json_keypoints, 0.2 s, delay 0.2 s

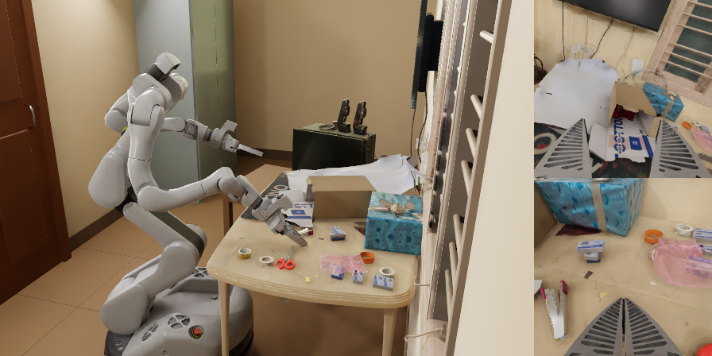R 560 -181 27, 72 9 -69, 13 -99 0, 0. L 351 251 246, 95 -3 -32, 8 -95 30, 119. Camera 573 -1834 894, -9 94 -34, 100 9 0
{"right": {"points": [474.1, -192.2, 109.7, 558.8, -171.0, 26.8, 561.4, -190.9, 26.8]}, "left": {"points": [237.0, 253.7, 285.1, 355.9, 184.7, 267.5, 345.1, 316.5, 225.2]}}

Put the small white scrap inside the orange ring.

{"right": {"points": [557.1, -211.0, 157.3, 642.9, -193.0, 74.8, 644.8, -212.9, 74.9]}, "left": {"points": [237.0, 253.7, 285.1, 355.9, 184.8, 267.5, 345.1, 316.5, 225.2]}}
